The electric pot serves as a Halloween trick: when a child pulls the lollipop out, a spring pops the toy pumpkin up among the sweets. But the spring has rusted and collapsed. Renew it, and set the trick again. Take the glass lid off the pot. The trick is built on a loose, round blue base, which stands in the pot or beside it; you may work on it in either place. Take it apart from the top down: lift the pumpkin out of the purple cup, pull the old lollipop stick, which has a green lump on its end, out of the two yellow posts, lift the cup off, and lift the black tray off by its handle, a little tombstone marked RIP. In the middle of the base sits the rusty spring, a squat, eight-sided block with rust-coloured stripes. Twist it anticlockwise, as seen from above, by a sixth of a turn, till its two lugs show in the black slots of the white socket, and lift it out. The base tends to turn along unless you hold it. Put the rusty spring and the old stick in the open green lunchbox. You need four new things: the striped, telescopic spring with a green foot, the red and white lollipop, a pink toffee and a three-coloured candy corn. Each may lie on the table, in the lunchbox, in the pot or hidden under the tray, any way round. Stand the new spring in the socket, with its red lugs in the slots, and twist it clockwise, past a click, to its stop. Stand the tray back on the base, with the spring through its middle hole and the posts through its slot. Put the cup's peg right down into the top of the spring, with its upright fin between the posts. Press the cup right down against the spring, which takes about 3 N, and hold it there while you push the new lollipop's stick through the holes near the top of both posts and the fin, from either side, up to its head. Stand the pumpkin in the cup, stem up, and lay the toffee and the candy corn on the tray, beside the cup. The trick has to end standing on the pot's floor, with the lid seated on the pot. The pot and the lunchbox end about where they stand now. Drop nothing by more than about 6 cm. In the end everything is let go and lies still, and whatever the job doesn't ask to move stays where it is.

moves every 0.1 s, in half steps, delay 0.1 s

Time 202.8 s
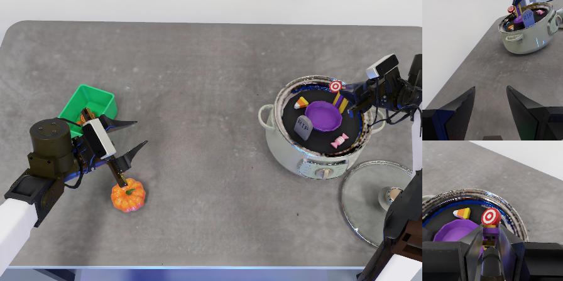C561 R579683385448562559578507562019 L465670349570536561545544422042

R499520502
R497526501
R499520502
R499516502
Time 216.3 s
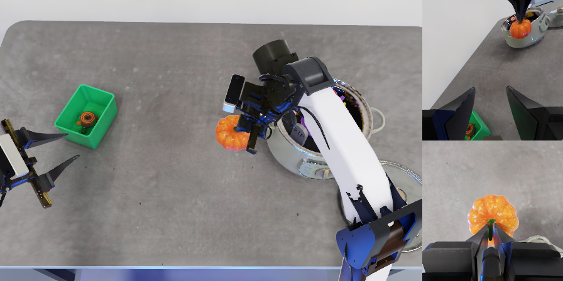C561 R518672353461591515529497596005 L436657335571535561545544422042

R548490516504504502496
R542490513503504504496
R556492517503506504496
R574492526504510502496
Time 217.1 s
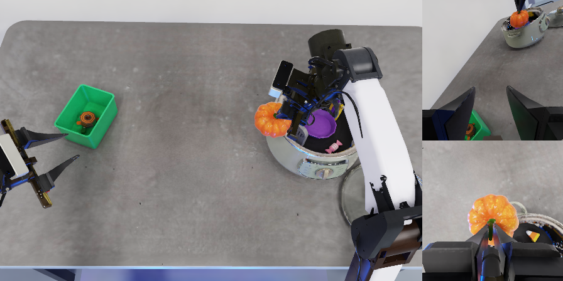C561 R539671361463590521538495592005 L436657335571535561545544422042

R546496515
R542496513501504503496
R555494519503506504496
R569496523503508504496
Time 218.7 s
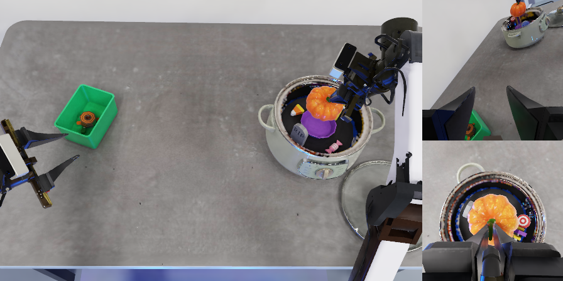C561 R568672371465590527549493587005 L436657335571535561545544422042

R504496500
R498496499
R500496500
hold
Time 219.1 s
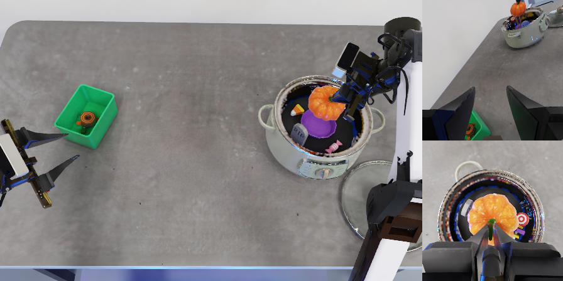C561 R569672371465590526549494587005 L436657335571535561545544422042

hold
hold
hold
hold
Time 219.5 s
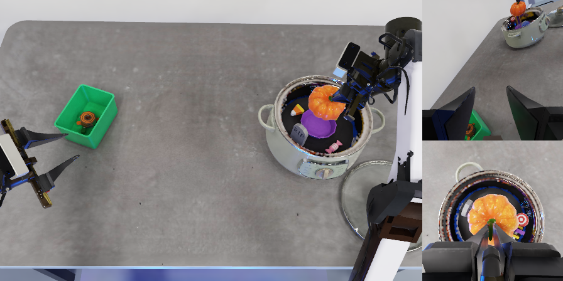C561 R569671371464590527549494587005 L436657335571535561545544422042

hold
R498518499492502498496
R498538499485502500496
R501556498487500499496
R503556499493500497496
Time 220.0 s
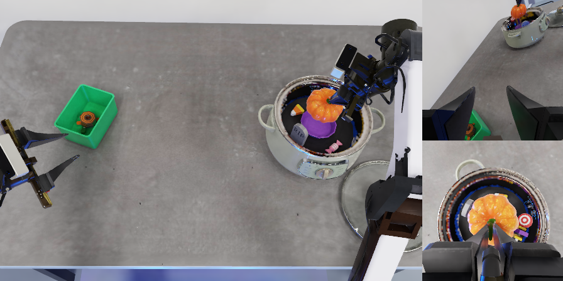C561 R568676371464591522549499587005 L436657335571535561545544422042

R502532505
R504520506505502498496
R505522504
R506524507
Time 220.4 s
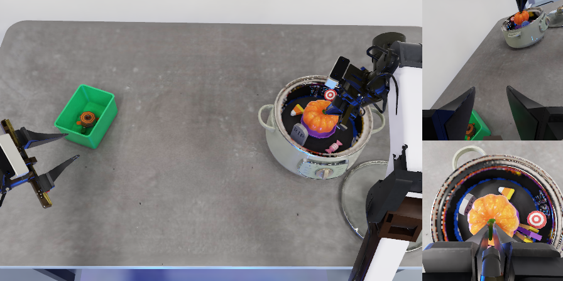C561 R569684371464591519549501587005 L436657335571535561545544422042

R504512506
R502506505
R502506505
R503510504
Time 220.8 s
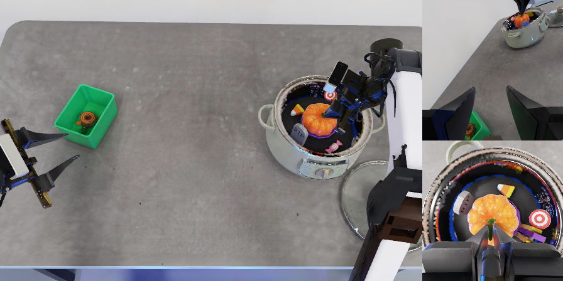C561 R569688371464591520549501587005 L436657335571535561545544422042

R505510504
R503506504
R501506503
R500508500
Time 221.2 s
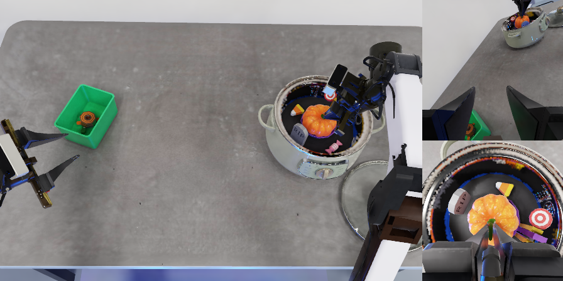C561 R570691372464591520550500587005 L436657335571535561545544422042

hold
hold
R498496499501500498520
R498498499501500498520
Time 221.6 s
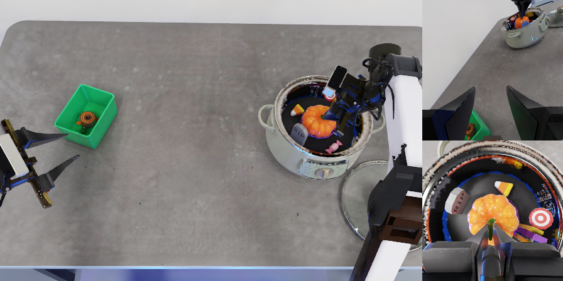C561 R570692372464591521550499587008 L436657335571535561545544422042

R498498499498500499513
hold
hold
R501504498
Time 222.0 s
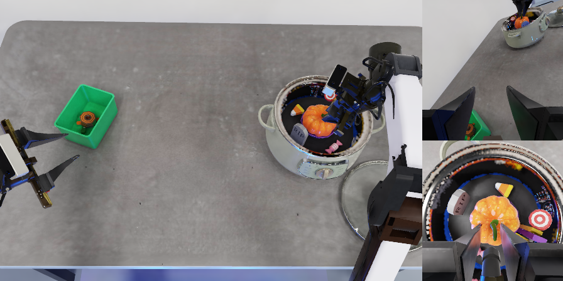C561 R569691372464591521550499587024 L436657335571535561545544422042

R501504498
R502502501
hold
hold
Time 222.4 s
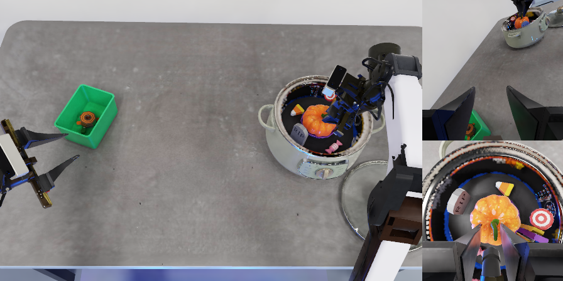C561 R570691372465591521550500587024 L436657335571535561545544422042

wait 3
R509480495
R516458490
R524448482500500500540
R526450477500498500540
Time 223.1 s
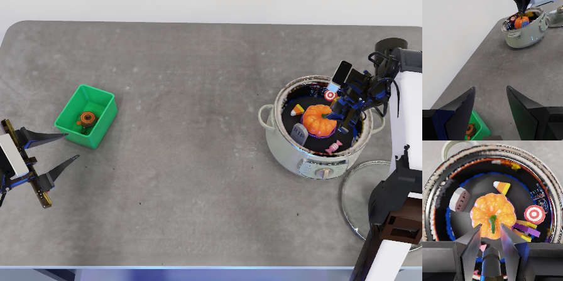C561 R572686371465591521551499586031 L436657335571535561545544422042

R537478462499498502528
R545504450497500501508
R543510456
R541510459
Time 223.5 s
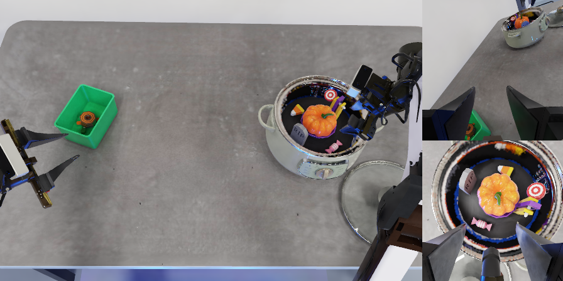C561 R580684364466592519552502586066 L436657335571535561545544422042

R544514457
R545516455
R544516457505498498500
R544518457
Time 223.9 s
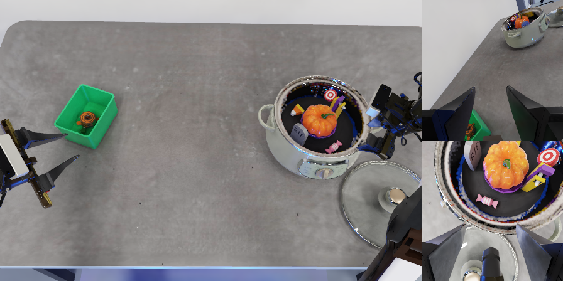C561 R589688355466592519552502585066 L436657335571535561545544422042

R544516457
R547518456
R545518455503498499500
R544516457
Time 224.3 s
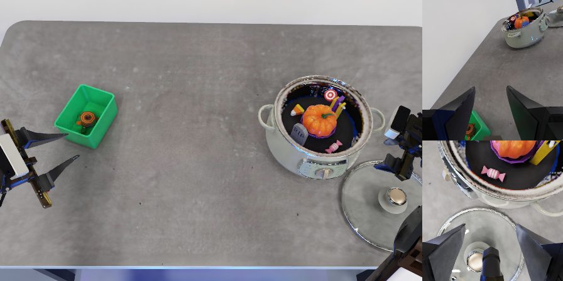C561 R598692345467592519552501585066 L436657335571535561545544422042

R545516455
R546518453
R542518458504498497500
R525508474
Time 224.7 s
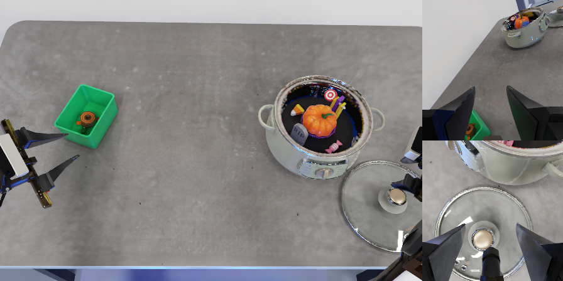C561 R607697336467592519553501585066 L436657335571535561545544422042

R521506479
R522506477
R523508475
R517506482
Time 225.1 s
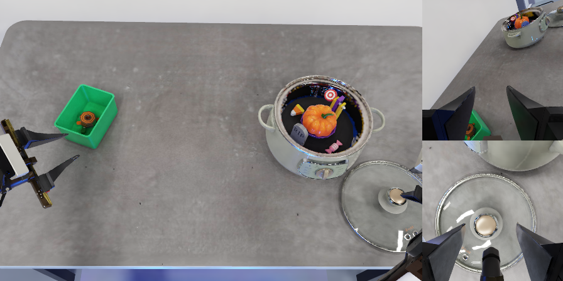C561 R612699332468592520553500585066 L436657335571535561545544422042

R513506486
R510506487
R510504487498500499500
R510504487
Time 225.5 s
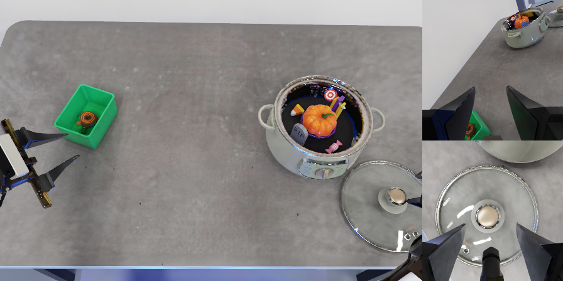C561 R615700329468593520553500585066 L436657335571535561545544422042

R510504487
R508504488
R503502493
hold
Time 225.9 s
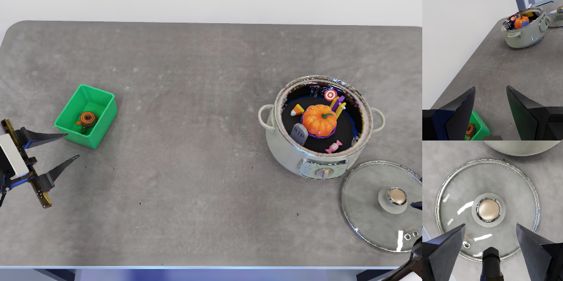C561 R617701327469593520553500585066 L436657335571535561545544422042

hold
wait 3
R486522502
R476542504
R482532509
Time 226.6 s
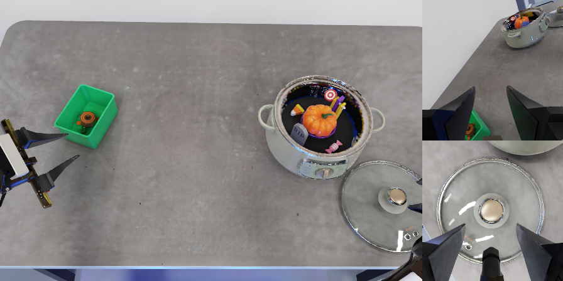C561 R615704327467593519552501585066 L436657335571535561545544422042

R490524513
R489526510
R487528509
R493516510
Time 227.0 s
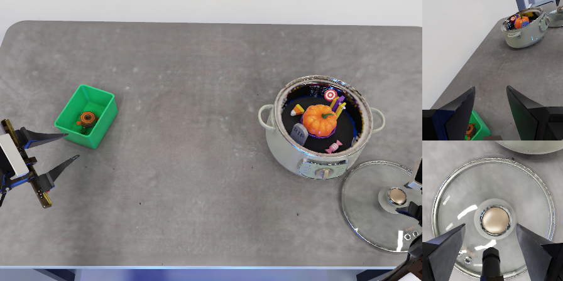C561 R612710327468593518552501586066 L436657335571535561545544422042

R495512511
R496512509
R494512508
R494514508
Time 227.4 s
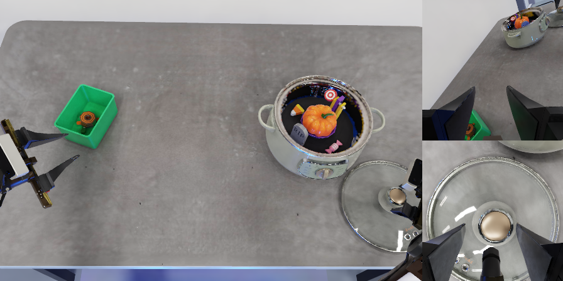C561 R611713328468593519552500586066 L436657335571535561545544422042

R494514508
R496512509
R496512509
R497508505
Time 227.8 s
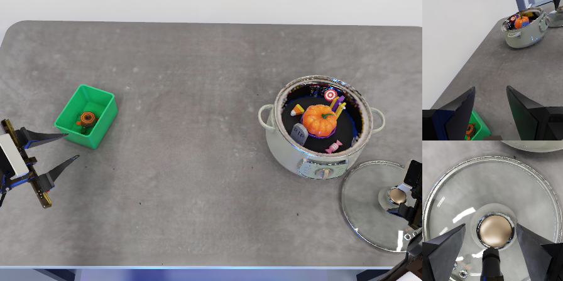C561 R610716329468593519552500586066 L436657335571535561545544422042

R497502505
R498500504503500499460
R498500504503500499460
R496498503502500501460
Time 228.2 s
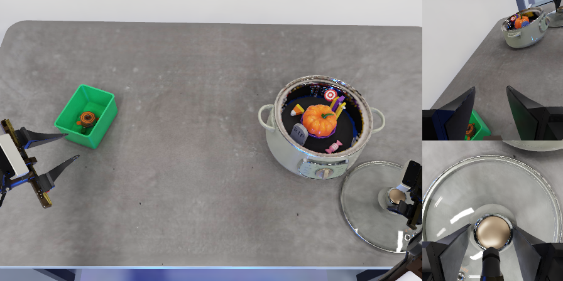C561 R610716329469593520552499586048 L436657335571535561545544422042

R496498503502500501460
R497498501502500501460
R497498501502500501460
hold
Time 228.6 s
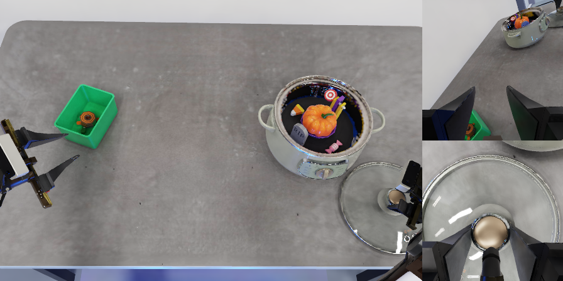C561 R610716329469593520552499586045 L436657335571535561545544422042

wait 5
R499474502
R498448504
R499418502
R497404501
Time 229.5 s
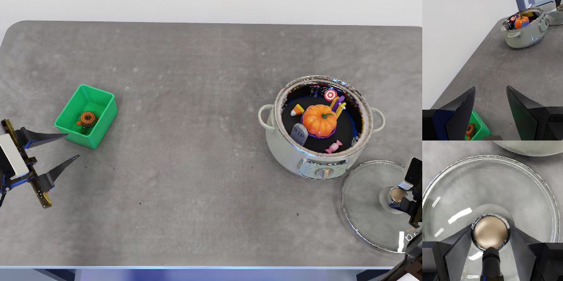C561 R610711329469593520552499585045 L436657335571535561545544422042

R495392497
R495384496
R494380495508502497490
R491380491517502492490
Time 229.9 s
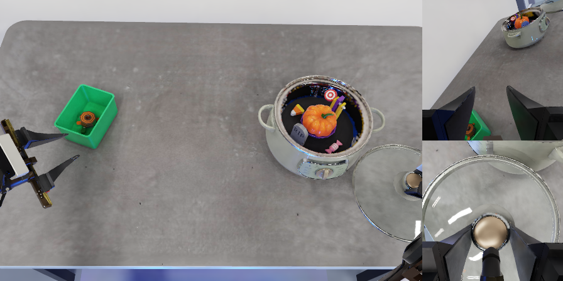C561 R610691330470593521552498585045 L436657335571535561545544422042

R493392525519506493490
R499406559518512495490
R502446580513516501490
R504476581508516506490
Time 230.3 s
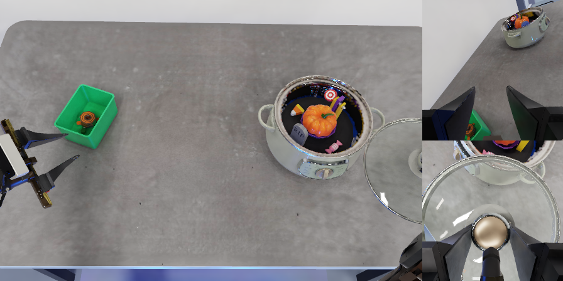C561 R610672336476592531555486583045 L436657335571535561545544422042

R508490579504518506490
R509490579507518503490
R510490584511518501490
R511490580513516500490
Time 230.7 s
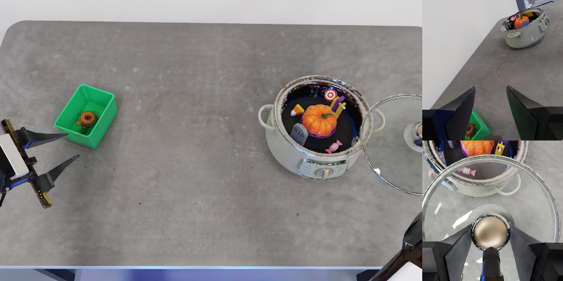C561 R611672350476591534563488577045 L436657335571535561545544422042

R506490582511518501490
R501488584510520502490
R496490584508520502490
R476490566505522503490
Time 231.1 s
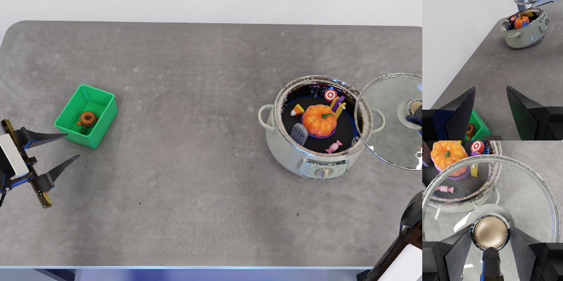C561 R610672365478589539571487570045 L436657335571535561545544422042

R453490549503522504490
R446486541502520505490
R442480530500520504490
R442480521497520501490
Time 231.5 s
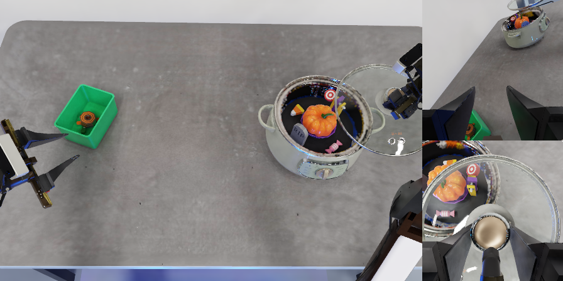C561 R600673373478590538578493562045 L436657335571535561545544422042

R439484513496518500490
R435482512497518501490
R435482512498520499490
R437482513498520499490
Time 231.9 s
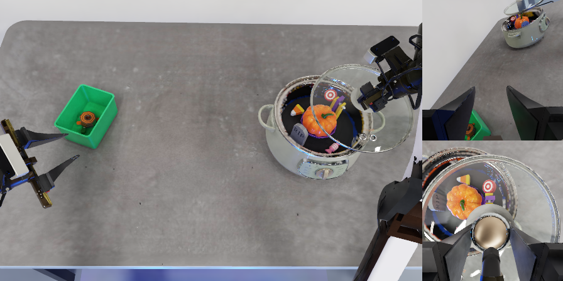C561 R586673374479592533584499554045 L436657335571535561545544422042

R437486513501520498490
R444488511504520497490
R454488514506520496490
R476484518509516495490
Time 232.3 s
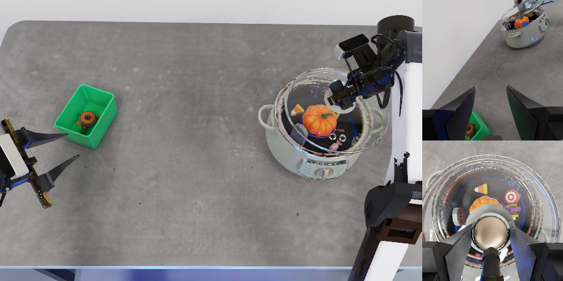C561 R571673373481594529589504546045 L436657335571535561545544422042

R492496518510510493490
R500506515511506494490
R499508517511504494490
R501496521513502495490
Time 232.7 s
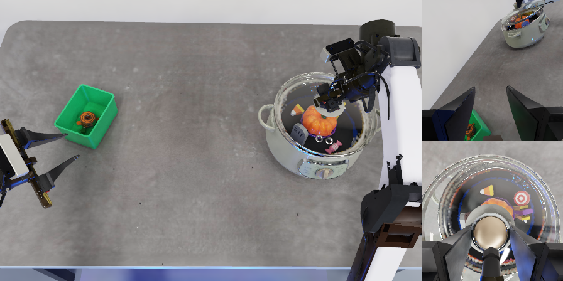C561 R567677373483594529591504542045 L436657335571535561545544422042

R505492522513502495490
R509492519513502495490
R509496518513502495490
R509496518513502495490
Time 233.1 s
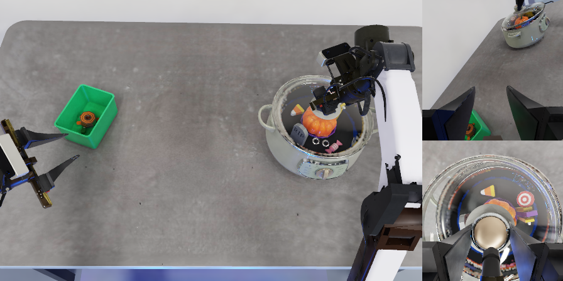C561 R567680373483594529591504542045 L436657335571535561545544422042

R510494520513502495490
R510490520513502495490
R509486519513502495490
R509480519511502494490
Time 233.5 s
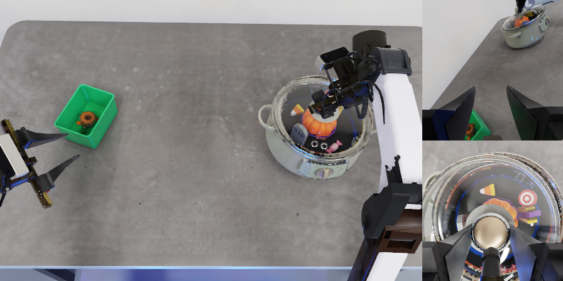C561 R567682373483594529591504542045 L436657335571535561545544422042

R509480518511502496490
R509482518511502496490
R509486518511502496490
R508486515509502495490
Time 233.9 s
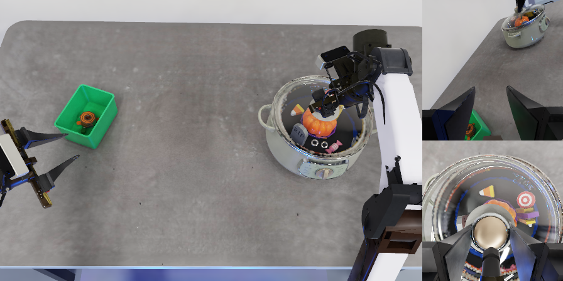C561 R567681374483594531591503542045 L436657335571535561545544422042

R507488510506502496490
R505492504
R501496503
hold
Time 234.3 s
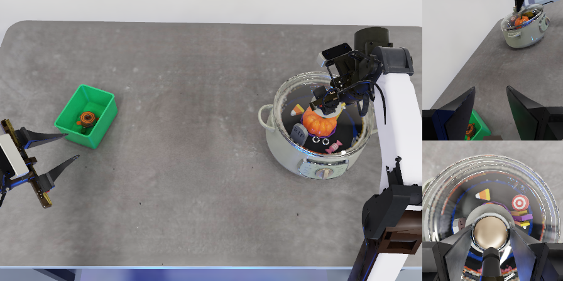C561 R568680375485593534591500542045 L436657335571535561545544422042

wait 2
R505502504
R508508506
R506508505
R503514504
R499520502
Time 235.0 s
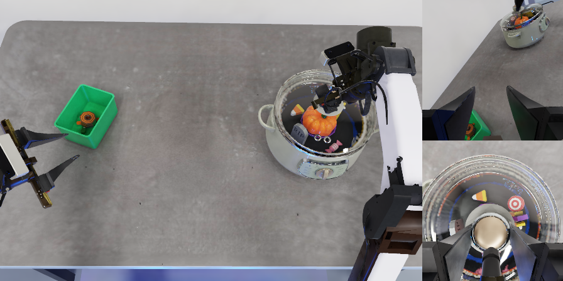C561 R569680376485592535591499541045 L436657335571535561545544422042

R502522501
R501520503
R499518502
R497510501
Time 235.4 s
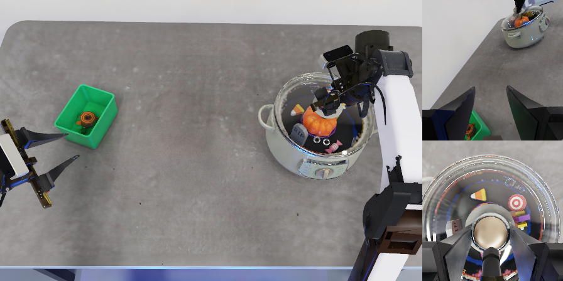C561 R569683376485593534591499540045 L436657335571535561545544422042

R498506499
R498504499499500502522
R498504499499500502522
R499504497499498502518
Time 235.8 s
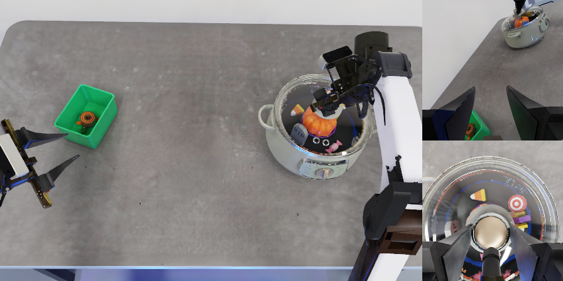C561 R569682377485592536591499541056 L436657335571535561545544422042

R500520491491498500500
R501522489491500500500
R502516492494500499500
R500508496
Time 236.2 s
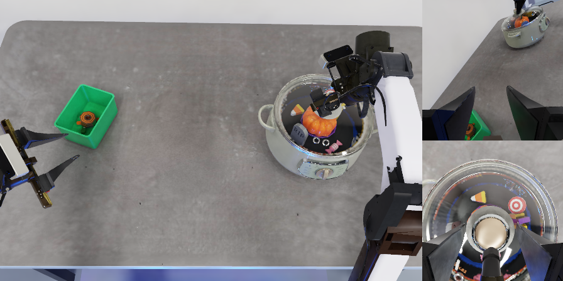C561 R569683377484592536591500541066 L436657335571535561545544422042

hold
hold
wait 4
R503482493
R506464487
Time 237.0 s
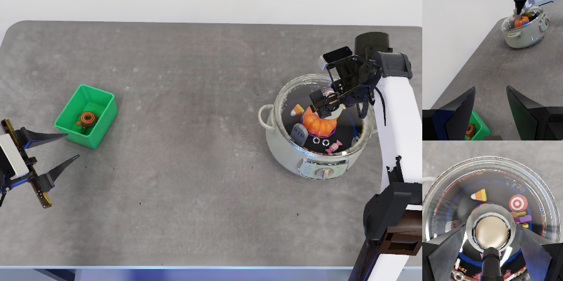C561 R569683376485593535591500541066 L436657335571535561545544422042

R508454482
R510450478
R508446473
R507444470
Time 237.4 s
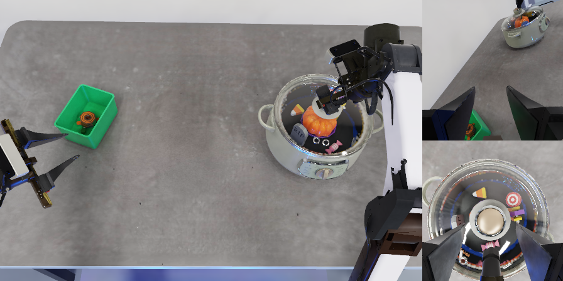C561 R570675374485593535591499541066 L436657335571535561545544422042

R503458466
R499474464
R496484470
R498488477
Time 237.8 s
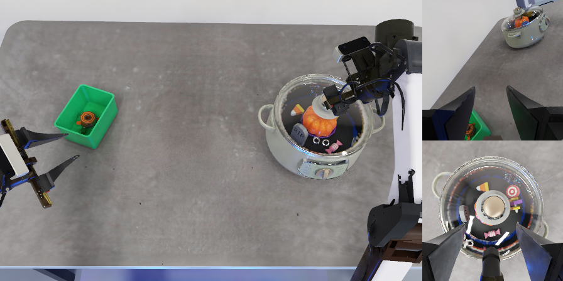C561 R571669368486593534591499541066 L436657335571535561545544422042

R499488482
R499488484
R498488486
R496488485
